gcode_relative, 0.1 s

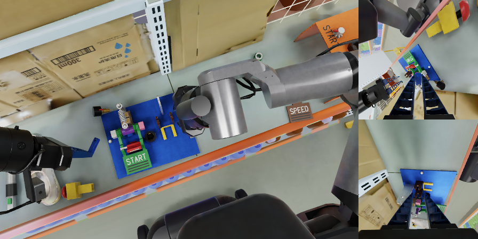R 352 -33 93, 20 23 -95, -98 4 -20, 28. L 331 217 119, -22 -55 -81, 54 62 -57, 14. Camera 205 11 846, 18 -6 -98, -33 -94 0

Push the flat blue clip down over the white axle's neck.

T1 G91 G1 X0.0 Y0.0 Z0.0 A0.0 B0.0 C0.0 S27.7
T2 G91 G1 X-1.0 Y-1.0 Z-1.1 A-0.1 B0.5 C0.6 S0.0
